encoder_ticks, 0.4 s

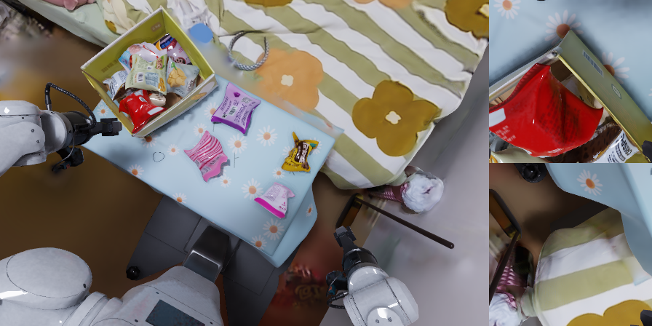R joints 28 5 -41 -138 -26 -14 71, 303 -290 240, 26 0 -97, 49 86 13, 79. L joints -102 -46 137 -134 27 -19 -19, 254 391 256, 26 0 -97, -48 87 -13, 78. Camera 314 22 1039, 4 2 -100, 49 -87 0
2372,2100,1580,481,1754,1890,2852,79,883,1529,3611,528,2353,1830,1830,78

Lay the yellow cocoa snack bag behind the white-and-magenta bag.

done
